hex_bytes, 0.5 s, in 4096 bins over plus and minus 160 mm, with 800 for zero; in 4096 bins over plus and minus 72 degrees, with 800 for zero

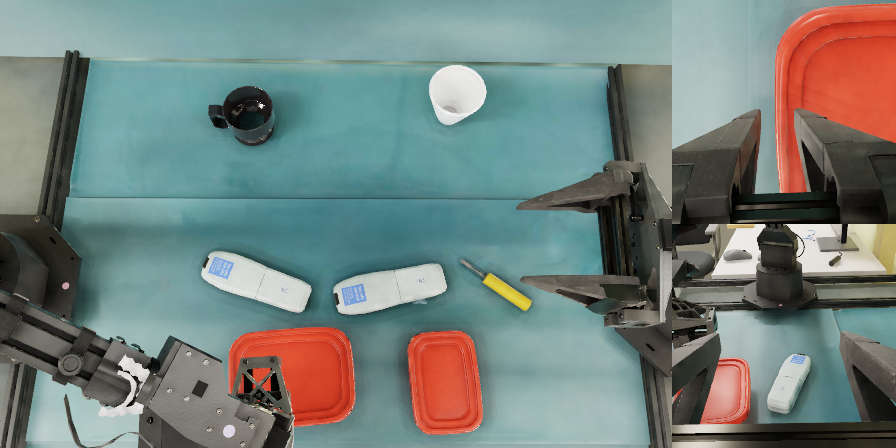R 186 544 147, -100 1 4, 4 0 100, 67. L -79 767 -27, -1 100 -2, -6 2 100, 18. Camera 835, 0 96 29, 100 0 0

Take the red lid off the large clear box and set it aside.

8008008008008008000008067FC805807800801DCA
